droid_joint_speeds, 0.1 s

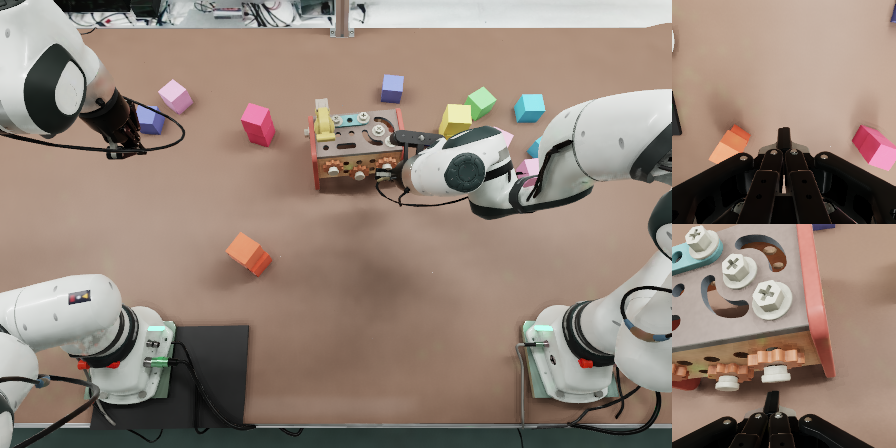R joints 57 12 -16 -138 -75 178 117, 383 -105 120, 43 26 -87, 5 -96 -26, 1. L joints 14 -44 -26 -145 -18 104 -92, 330 422 341, 0 0 -100, 100 1 0, 1. Camera -87 27 1040, 35 0 -94, 0 -100 0

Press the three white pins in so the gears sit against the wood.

[0.00, 0.01, -0.01, 0.01, 0.09, 0.01, -0.08, 1.00, 0.00, 0.00, 0.00, 0.00, 0.00, 0.00, 0.00, 1.00]
